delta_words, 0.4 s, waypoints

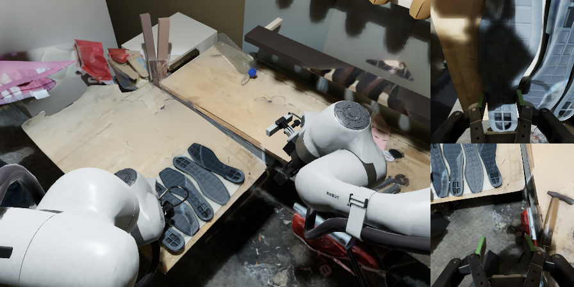R 201 844 464, -16 97 18, 75 0 67, 66. L -167 1062 372, 14 99 -2, 65 -7 76, 50. Camera 1087, 0 83 55, 100 0 0

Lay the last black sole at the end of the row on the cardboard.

R right 0 close 1 L right 2 down 6 away 5 tipaway 1 tipleft 1 close 40
